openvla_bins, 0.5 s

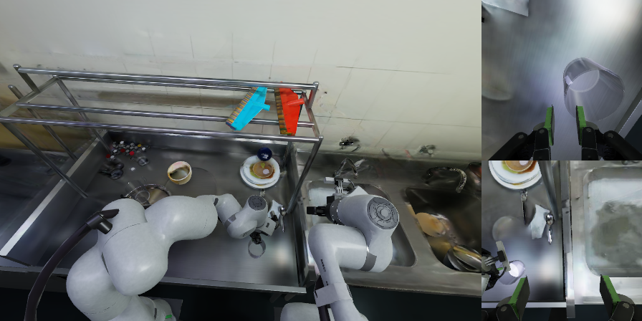R 316 197 769, 1 23 97, 100 5 -2, 87. L 62 378 995, 1 65 76, 31 72 -62, 30. Camera 1096, 2 -67 -74

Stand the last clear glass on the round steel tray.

128 128 128 128 128 128 255 128 128 128 128 128 128 87
